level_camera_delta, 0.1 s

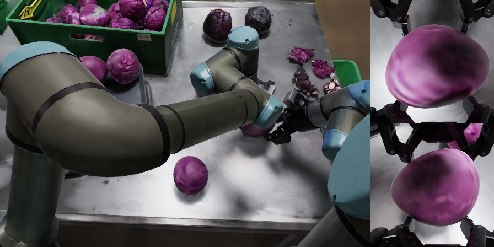R 247 778 493, -48 83 27, 50 1 87, 70. L 168 776 536, 14 99 -9, -50 -1 -86, 81. Camera 859, -3 83 56, 100 3 0

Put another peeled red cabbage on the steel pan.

R484492504501498500499 L489491500500499499499
